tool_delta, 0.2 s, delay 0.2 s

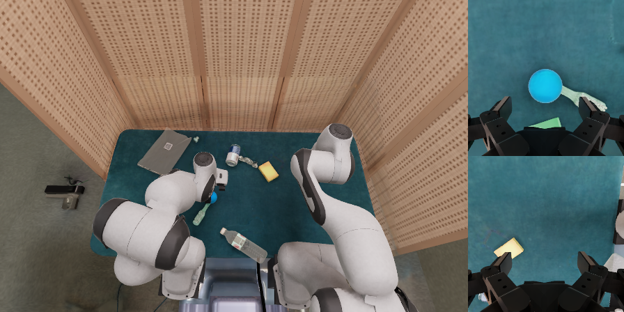R 322 948 442, -2 100 2, -8 2 -100, 85. L -94 1154 447, 0 100 0, -4 0 -100, 85. Camera 1268, 2 87 49, 100 -2 0

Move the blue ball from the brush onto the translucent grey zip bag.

L499500556499500500500
